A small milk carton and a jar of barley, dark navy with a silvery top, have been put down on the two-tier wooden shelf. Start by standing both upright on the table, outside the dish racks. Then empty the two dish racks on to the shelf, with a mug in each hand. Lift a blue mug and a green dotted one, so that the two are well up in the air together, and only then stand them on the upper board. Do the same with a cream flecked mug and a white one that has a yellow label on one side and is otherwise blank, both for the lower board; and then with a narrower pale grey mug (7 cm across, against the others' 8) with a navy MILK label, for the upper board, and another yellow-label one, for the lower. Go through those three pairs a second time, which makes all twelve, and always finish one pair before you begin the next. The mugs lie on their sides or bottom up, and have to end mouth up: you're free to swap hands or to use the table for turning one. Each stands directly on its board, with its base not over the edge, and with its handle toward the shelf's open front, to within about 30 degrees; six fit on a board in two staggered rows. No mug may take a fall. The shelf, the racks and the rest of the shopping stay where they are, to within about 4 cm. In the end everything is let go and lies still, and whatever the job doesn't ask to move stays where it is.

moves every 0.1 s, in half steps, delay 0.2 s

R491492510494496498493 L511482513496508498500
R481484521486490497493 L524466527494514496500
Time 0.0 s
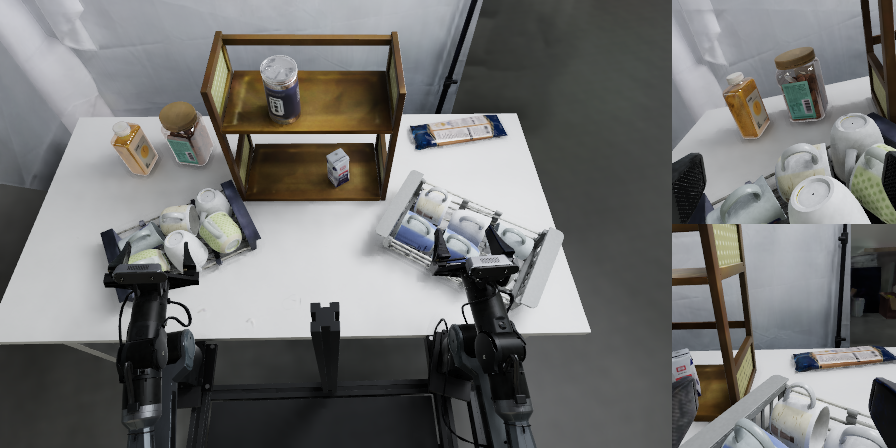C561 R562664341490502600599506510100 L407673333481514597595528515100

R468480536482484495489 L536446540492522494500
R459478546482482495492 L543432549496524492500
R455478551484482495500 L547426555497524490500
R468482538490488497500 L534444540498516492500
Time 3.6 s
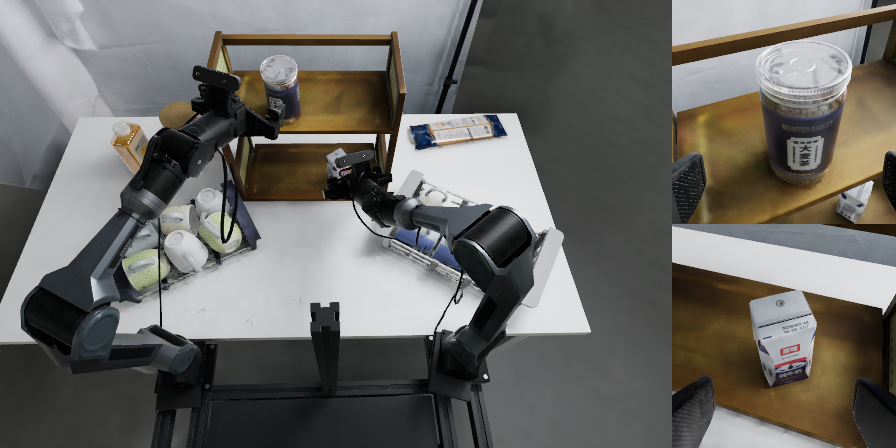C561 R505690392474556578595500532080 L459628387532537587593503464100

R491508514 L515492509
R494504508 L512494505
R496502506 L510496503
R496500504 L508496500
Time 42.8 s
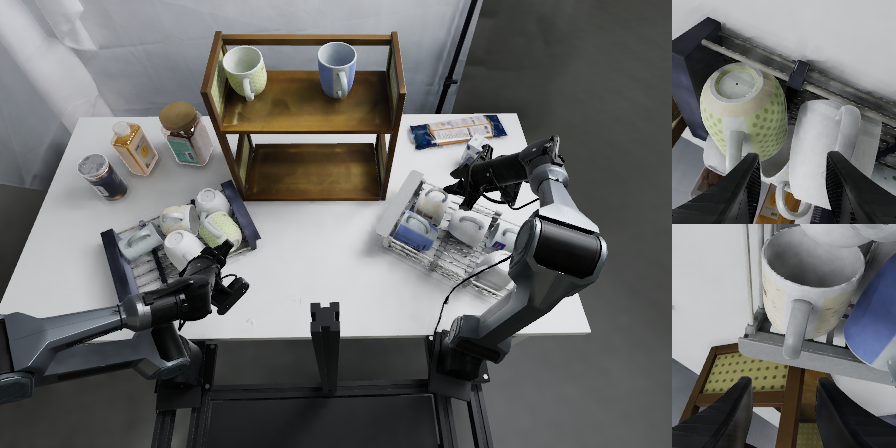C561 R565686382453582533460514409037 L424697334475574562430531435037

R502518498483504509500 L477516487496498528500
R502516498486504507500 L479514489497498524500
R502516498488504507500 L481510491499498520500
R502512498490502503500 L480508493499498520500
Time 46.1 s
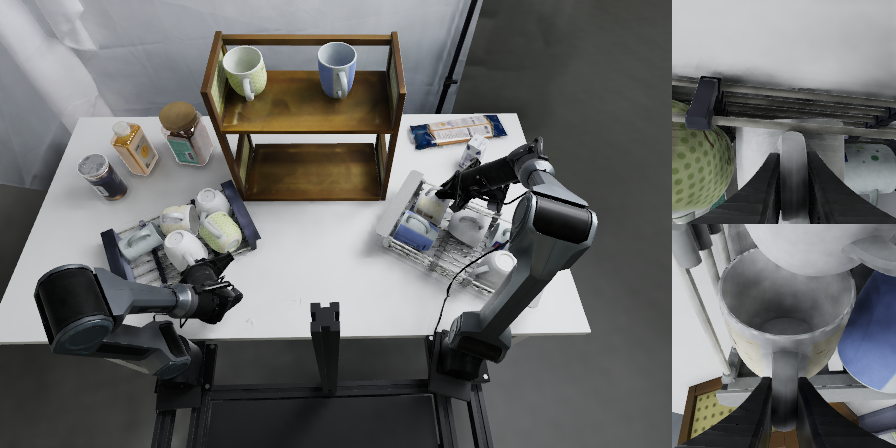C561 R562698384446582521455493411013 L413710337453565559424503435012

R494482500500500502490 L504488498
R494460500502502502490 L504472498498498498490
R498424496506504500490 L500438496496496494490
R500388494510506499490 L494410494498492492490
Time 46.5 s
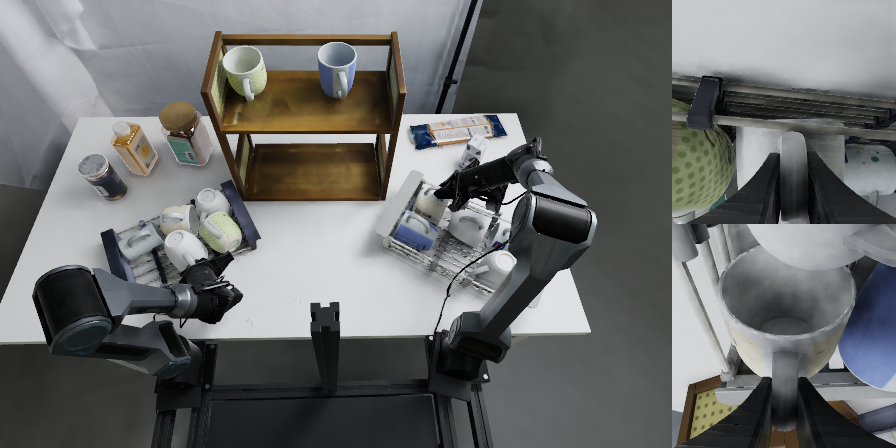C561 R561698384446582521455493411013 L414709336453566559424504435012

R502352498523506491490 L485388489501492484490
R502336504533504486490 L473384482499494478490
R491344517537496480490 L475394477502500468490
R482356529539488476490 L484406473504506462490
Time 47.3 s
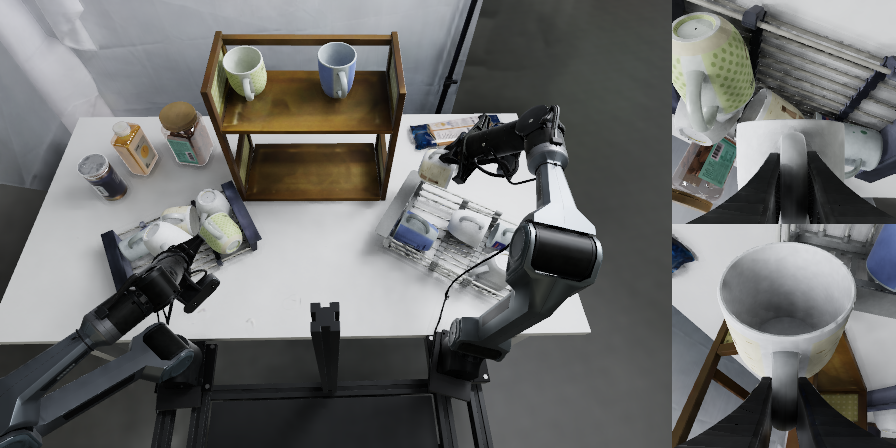C561 R557667388455580538460520410013 L413685330478579557431528434012

R506468504508500496490 L524446471512506471490
R508470502508500496490 L517452477511504477490
R508470504508502496490 L513458481509502483490
R508470504508502496490 L513462485509502486490
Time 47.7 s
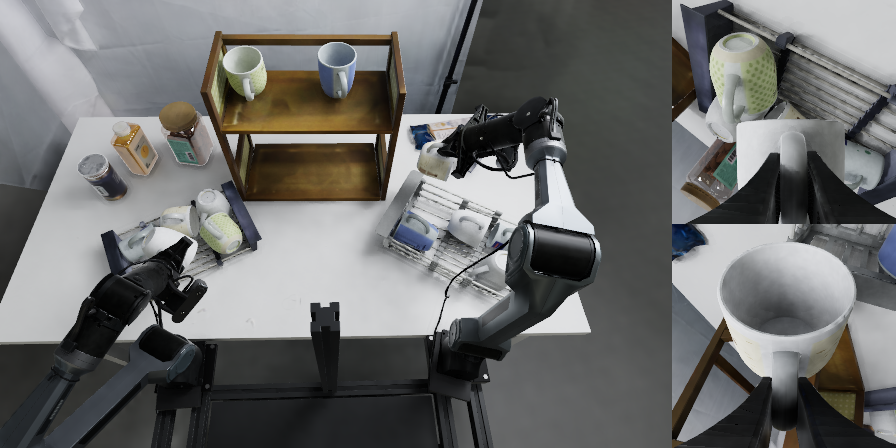C561 R556664389455580539464524410013 L416679324494580559436543436012

R506474504508502498490 L511464487509502488490
R504480500 L511464489511502489490
R502488500 L511464489511502489490
R502494500 L513464489509502488490
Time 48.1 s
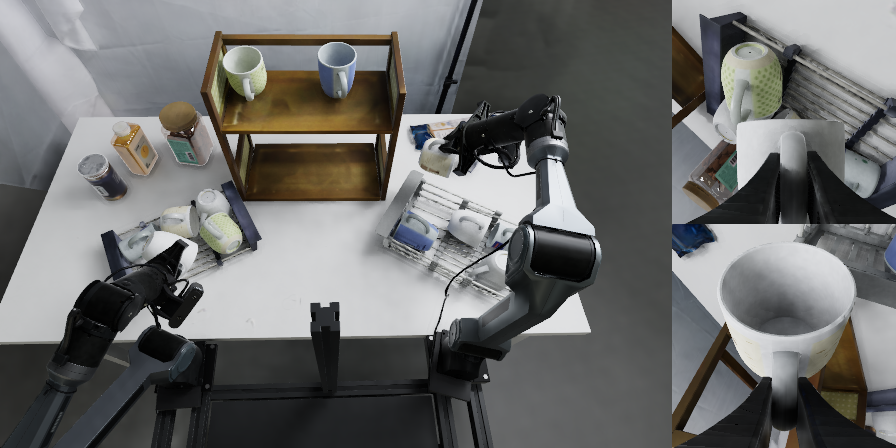C561 R557661390456580541464527411013 L417677321499580559439547436012

L511464491509502490490
L508468494508502492490
L506472498510502497490
L504474500510502497490
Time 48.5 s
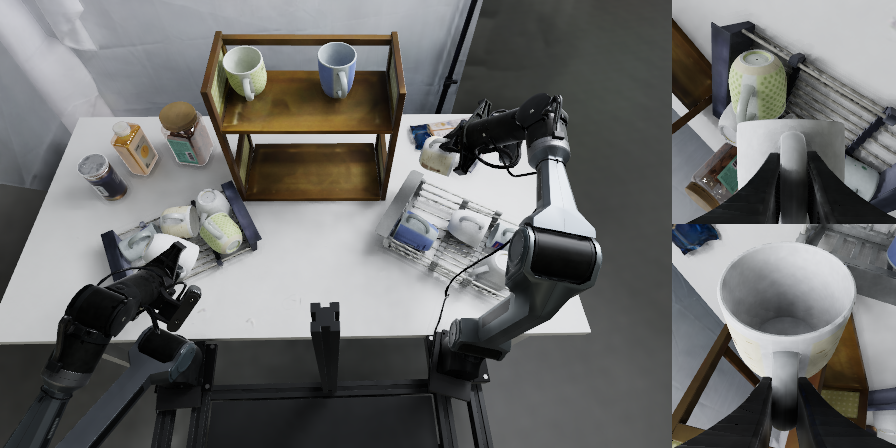C561 R557660390456580542464528411013 L419675319503580559442550436012

L504474502510502499490
L504474504510502499490
L506472504512502499490
L504476504510502499490
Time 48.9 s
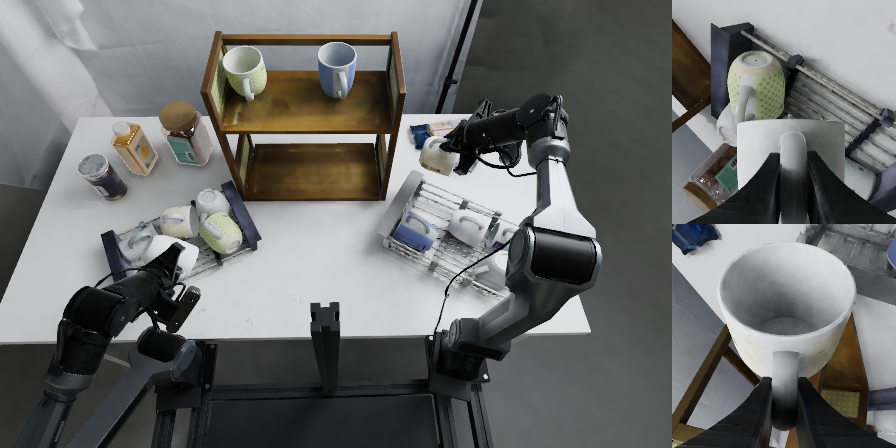C561 R557660390457579542464528411013 L418675319503581559442550435012

L504484504508502498490
L504490504
L502494504
L500498502
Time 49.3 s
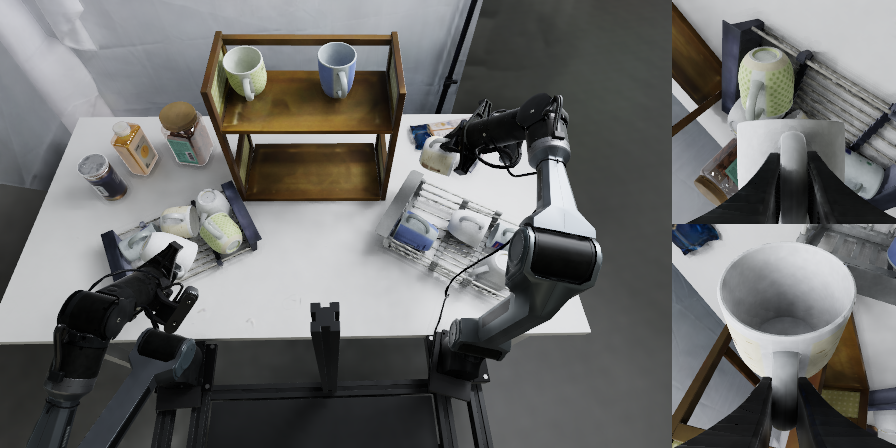C561 R557660390457579542464528411013 L419673319504578562441552438012

L500500502
hold
hold
hold
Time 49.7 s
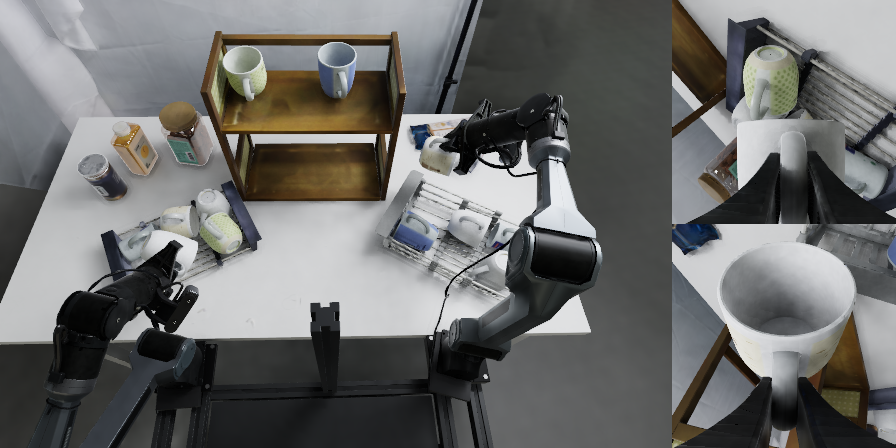C561 R557660390456579542464528411013 L419672319504578563442553438012

hold
L514508509496498492490
L527516518493498484490
L548528529484496473490
L562540536476492465490
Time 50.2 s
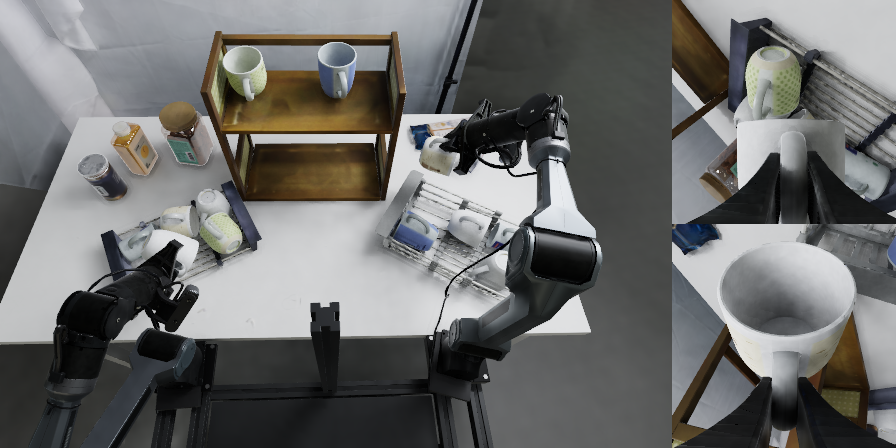C561 R557660390456579542464528411013 L420672320506577563443555439012

L572544534470490460490
L574544532468488460490
L579540527466490460490
L579540521464490462490
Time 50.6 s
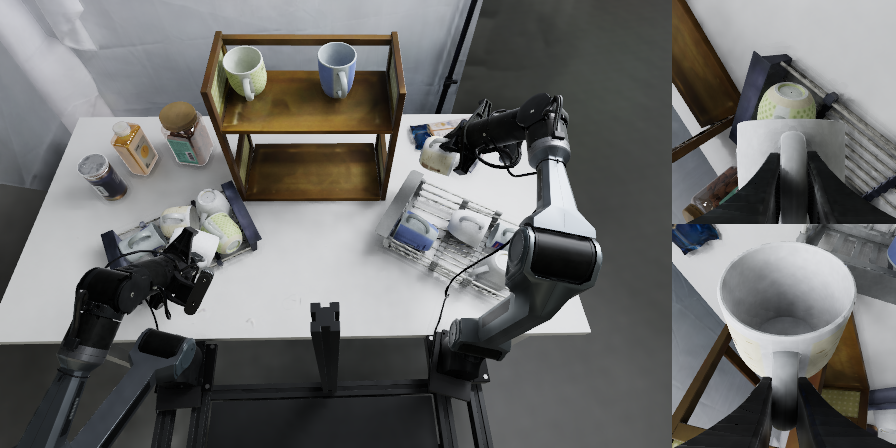C561 R557660390456579542464528411013 L429676326518581555455557431012

L581540517460490464490
L583538513458492463490
L585536511458492465490
L587532511460492466490
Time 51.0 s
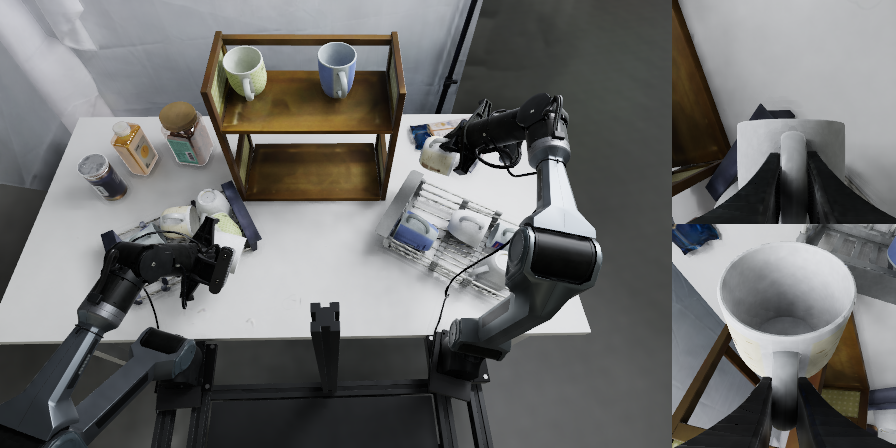C561 R557660390456579542464528411013 L441682330532586541470550419012

L590534509458492467490
L590538507456492469490
L564526500467496478490
L554528497473498482490
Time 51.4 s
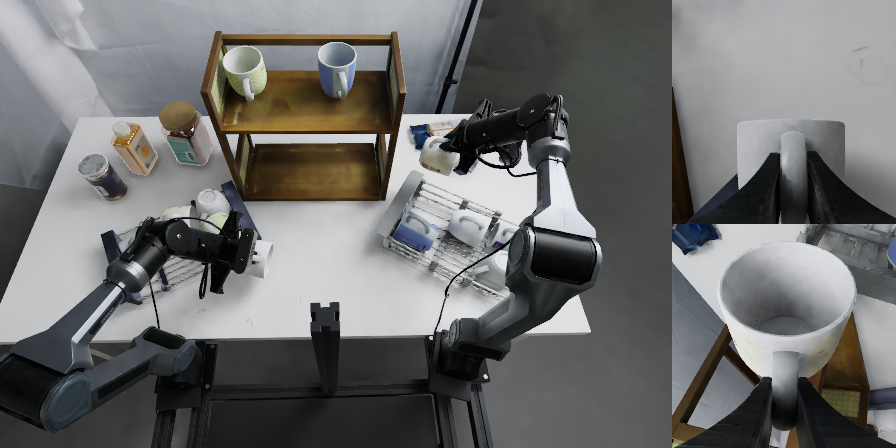C561 R557660390456579542464528411013 L454689333545586523481534408012

L552536495473500482490
L545542493475500484490
L535542488479500487490
L521538483484502493490
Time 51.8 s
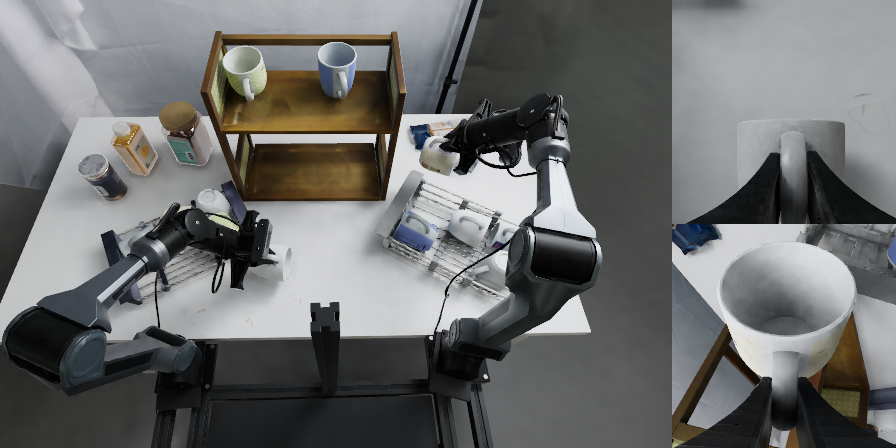C561 R557660390456579542464528411013 L463694335553584513487523404012

L513538479486502495490
L508532474486504497490
L508526474488504497490
L506520474488504497490
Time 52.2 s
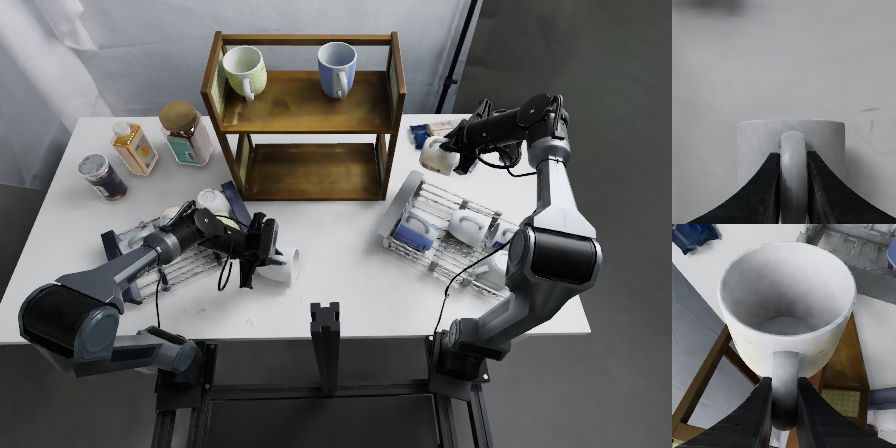C561 R557660390456579542464528411013 L466699336556582511489520403012

L504516474488502497490
L504512474488502497490
L504510474488502497490
L506510474488502497525
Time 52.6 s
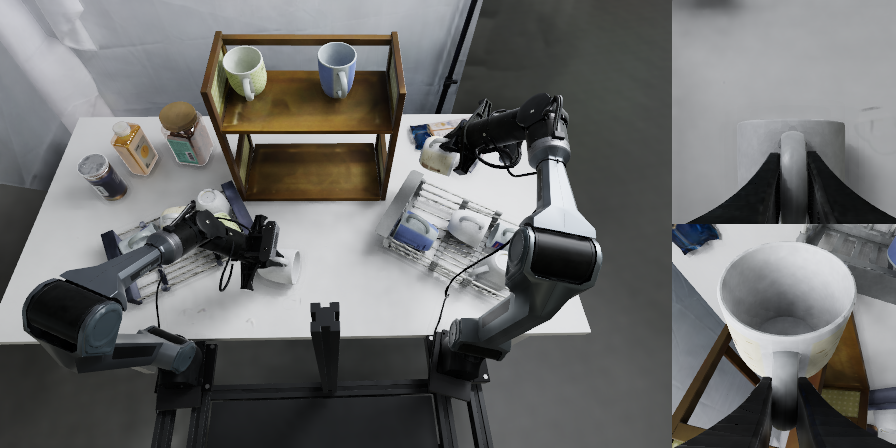C561 R557660390456579542464528411013 L466700336556582510488520403012

L506510474488502497525
L503508480490502499519
L501510482490502499500
L501508484492502502500
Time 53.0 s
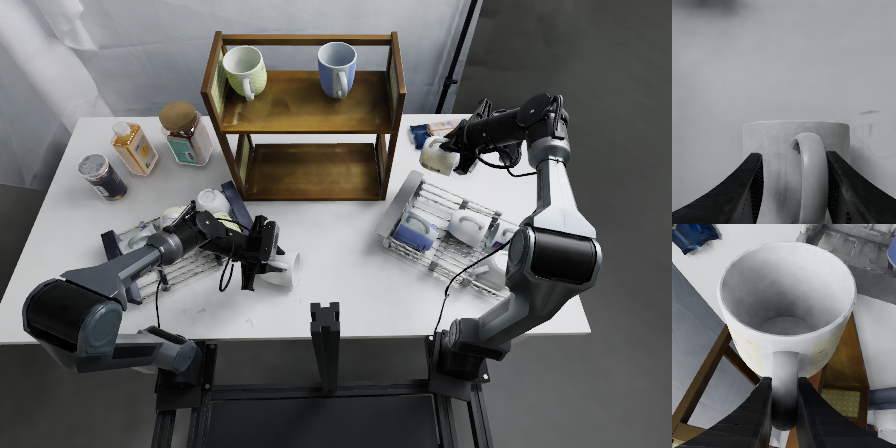C561 R557660390456579542464528411013 L466700336557582510489520403035

L499508486494504502500
L499504490
L498502494498502508500
L498498498499500514500
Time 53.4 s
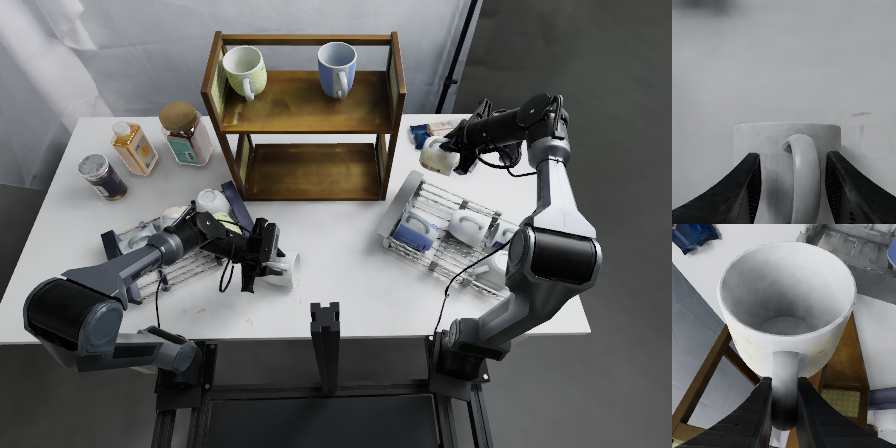C561 R557660390456579542464528411013 L466701334557582507489517402036

L496494504501498524500
L495486512504496530500
L495482514508496537500
L495482514508494541500
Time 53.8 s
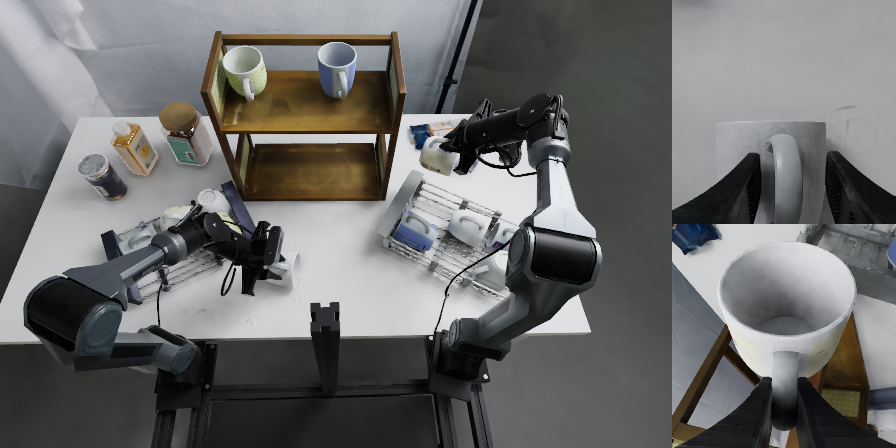C561 R557660390456579542464528411013 L466702332550587504486513402036

L495482514509492543500
L495482512509490543500
L497484510511490543500
L499484510513490543500
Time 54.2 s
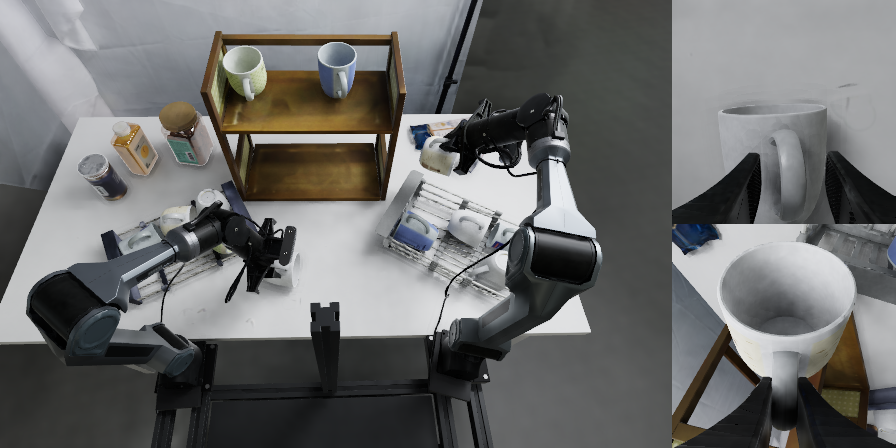C561 R557660390456579542464528411013 L465700333529595507485512402036

L499484510516490541500
L501482510516488541500
L502484508514490533500
L504484508514492527500
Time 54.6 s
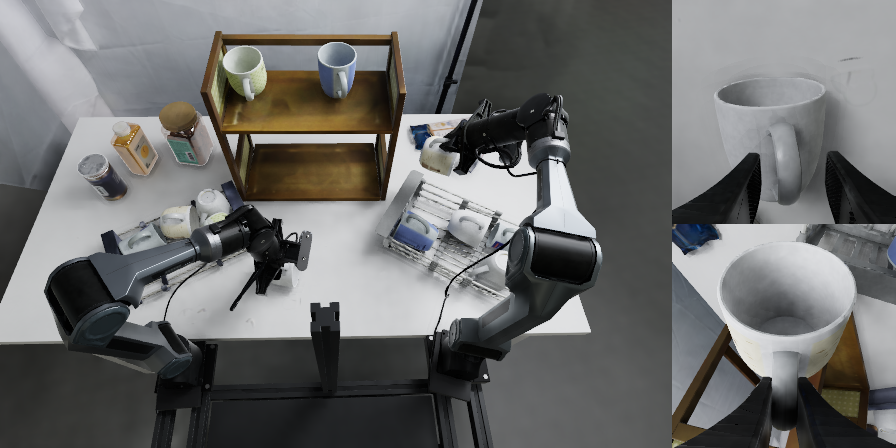C561 R557660390456579542464528411013 L465699332504599512486512402036

L503486510511496515500
L505488510508498504500
L505490512506500500500
L507490510506500498500
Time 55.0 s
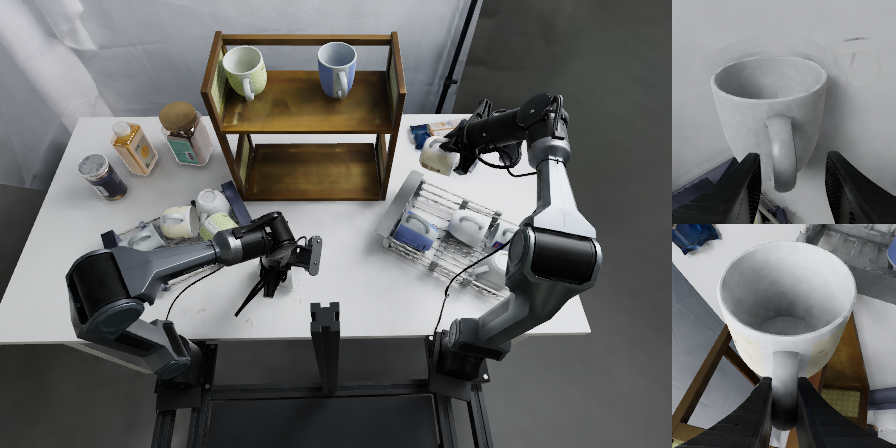C561 R557660390456579542464528411013 L465698331488598516488514402036

L507490512506500498500
L507490512506502496500
L508492508
L506496506
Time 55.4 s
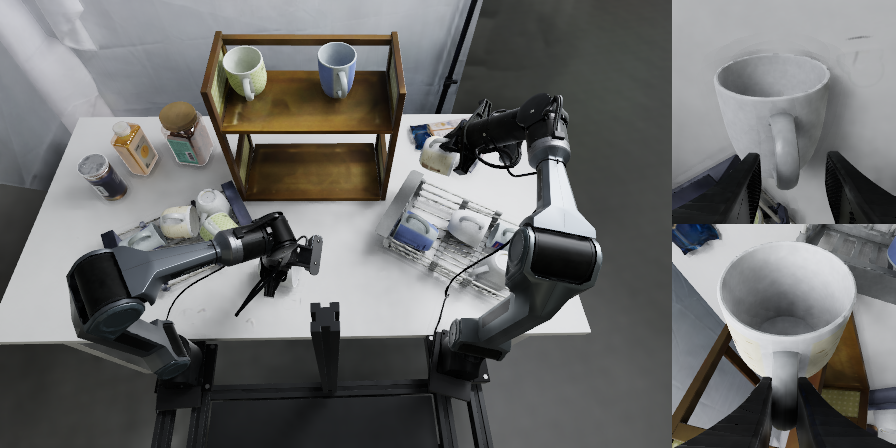C561 R557660390456579542464528411013 L465698332488598517488515402036

L506496504
L504498502
hold
hold
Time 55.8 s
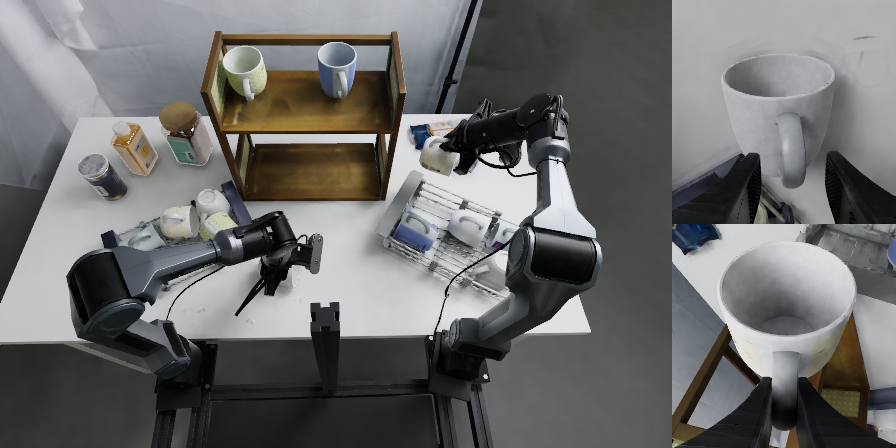C561 R557660390456579542464528411013 L465697333488598518488516402036

L500504502504498498500
L500508504510498499500
L498518506516496497500
L494524506518496497500
L494524506518496497500
L496522504516498495500
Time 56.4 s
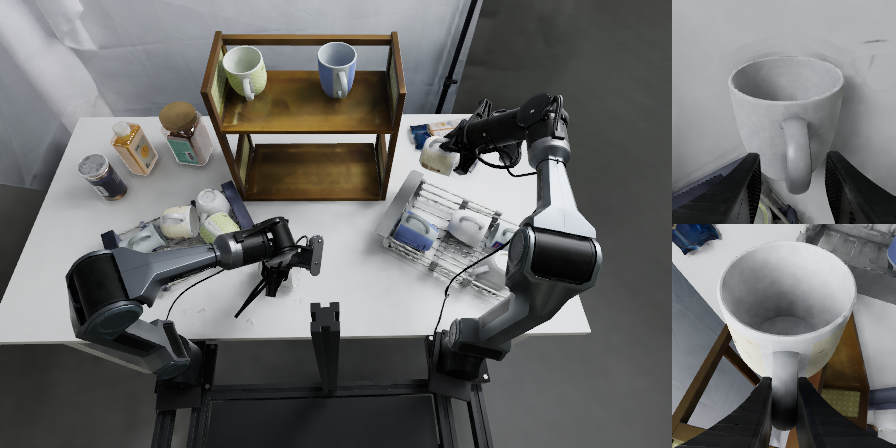C561 R557660390456579542464528411013 L465699333489597523489522403036

L498514502510500497500
L498508500
L498504498502500498464
L496504498500498500464
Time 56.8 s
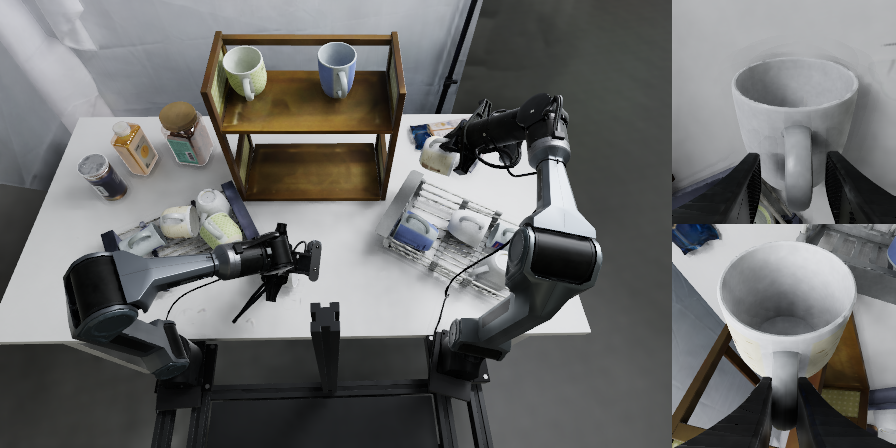C561 R557660390456579542464528411013 L465701334490594531490530405036

L496504498500498500478
L496504498500500500488
L496504498500500502488
L496504498498500502488
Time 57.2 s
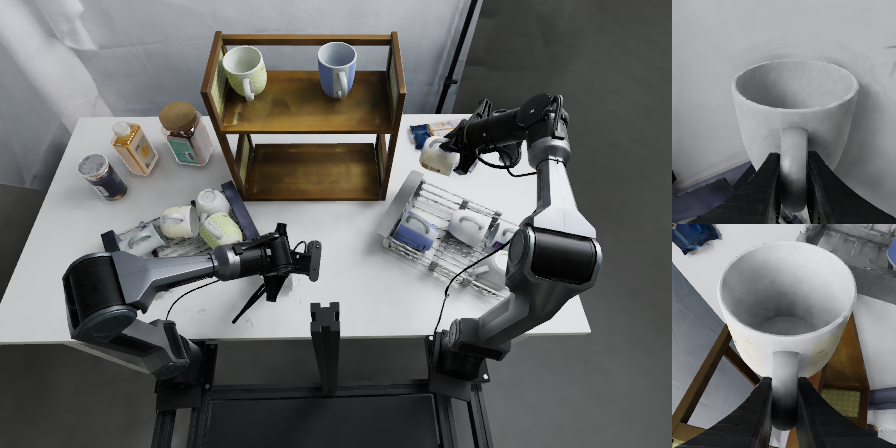C561 R557660390456579542464528411013 L465701334491594532490531405013

L498486500500500500490
L498470500500500498490
L500444502504504492490
L502418502507506486490
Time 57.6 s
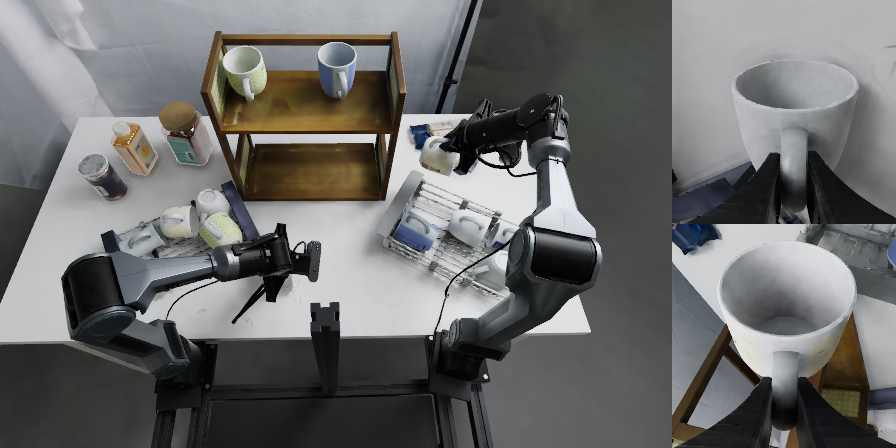C561 R557660390456579542464528411013 L465701334491594532490531406013

L506388506511510477490
L508370508516512473490
L508362508518512469490
L506360506520512469490
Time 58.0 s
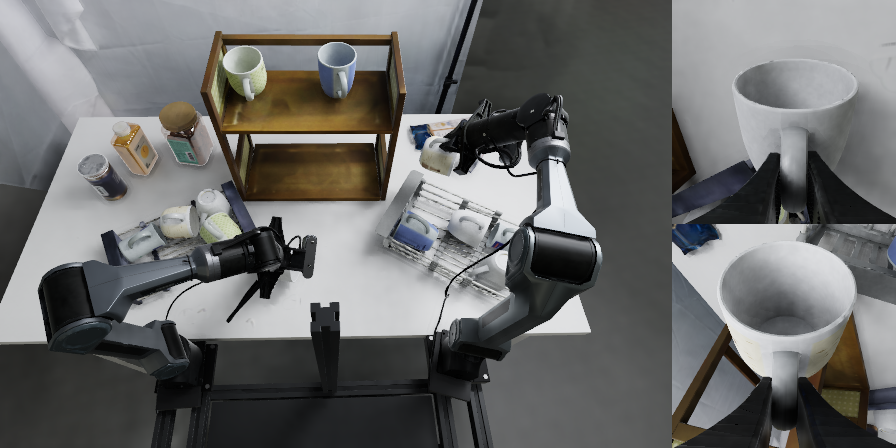C561 R557660390456579542464528411013 L465690334499593536488535407013

L504362504520512467490
L506362504520512465490
L504380502518510471490
L504398502516508475490
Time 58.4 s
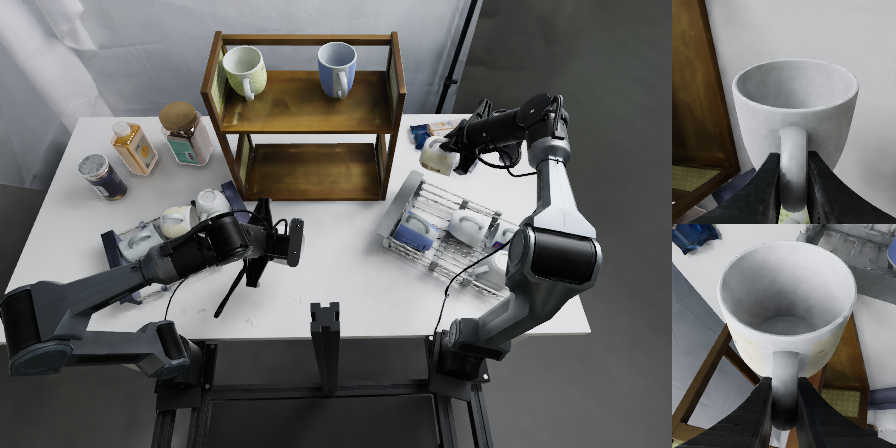C561 R557660390456579542464528411013 L465671334516589543488545412013

L504432502509504483490
L504454502507502488490
L504468502504502492490
L504472502504502492490
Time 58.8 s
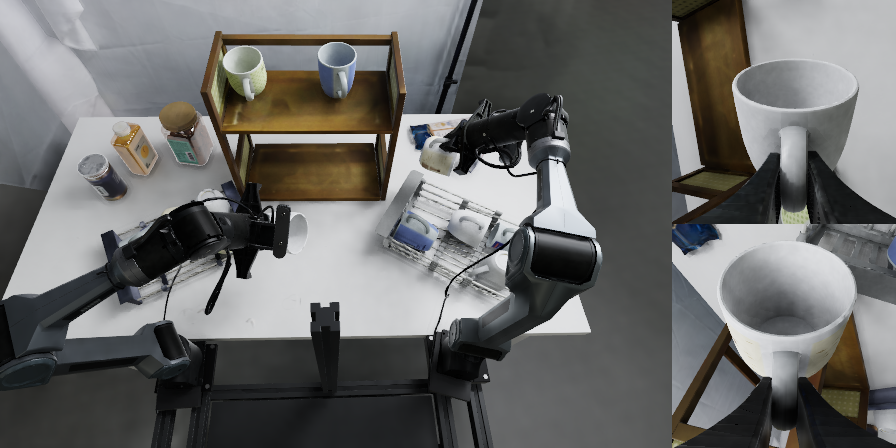C561 R557660390456579542464528411013 L466660334526584547490551415013

L504470504504500492490
L506470504505500490490
L504474504504500492490
L502484502504500494490
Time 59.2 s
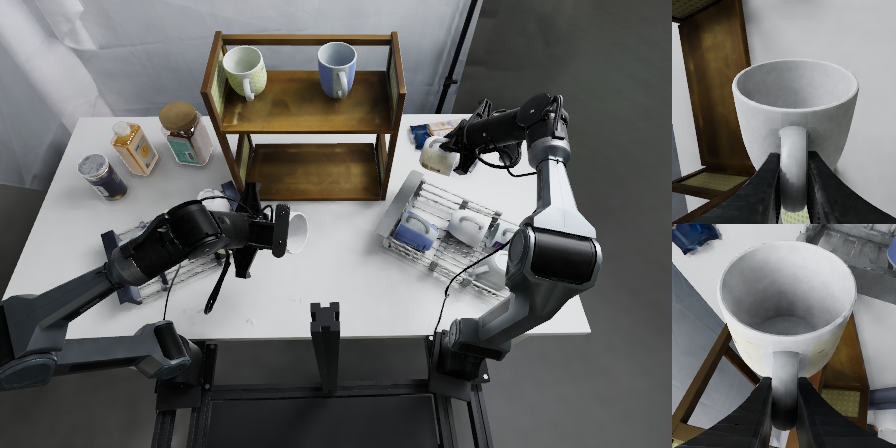C561 R557660390456579542464528411013 L466659334527584547490551415013

L502492502
L502498502
hold
hold
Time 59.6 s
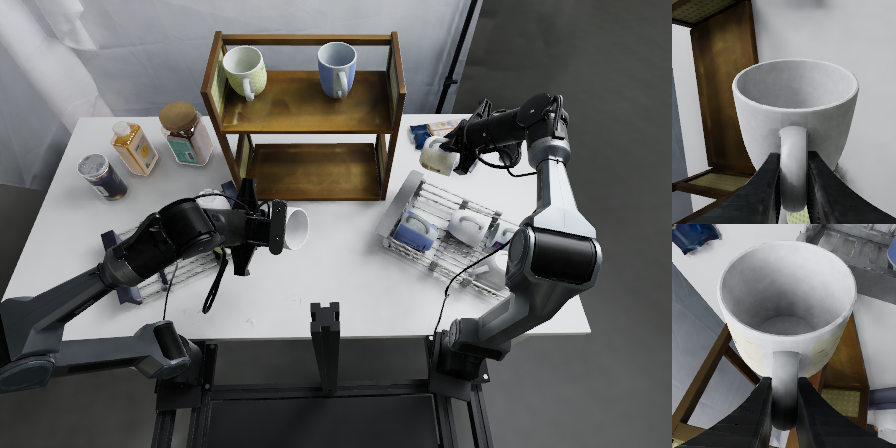C561 R557660390456579542464528411013 L466656335529583548491553415013

hold
hold
hold
hold
hold
